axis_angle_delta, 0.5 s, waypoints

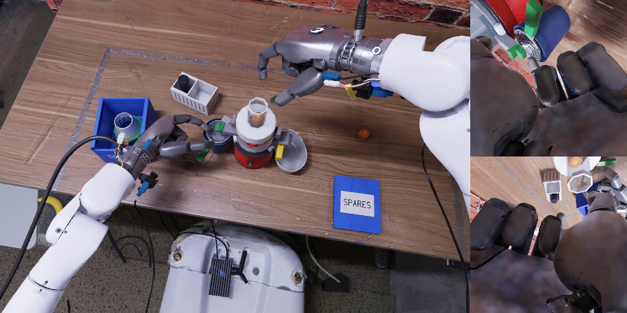R 529 -11 301, -15 32 -94, -89 -45 -1, 44, tips -54 -137 232, -52 -188 234, -20 -138 138, 3 -141 131, 16 -149 122. L 486 118 119, 12 -88 -46, 78 37 -51, 55, tips -76 139 214, -75 204 215, -36 150 119, -14 155 117, 2 161 108. Camera 187 0 810, 36 6 -93, 17 -99 0

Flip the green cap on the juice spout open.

right position: 0.0 0.0 0.0; gripper: 4.7; thumb: 0.0 0.0 0.0; index: 0.0 0.0 0.0; ring: 0.0 0.0 0.0
left position: 0.3 -2.4 -1.1; gripper: 5.7; thumb: 0.0 0.0 0.0; index: 0.0 0.0 0.0; little: 0.0 0.0 0.0
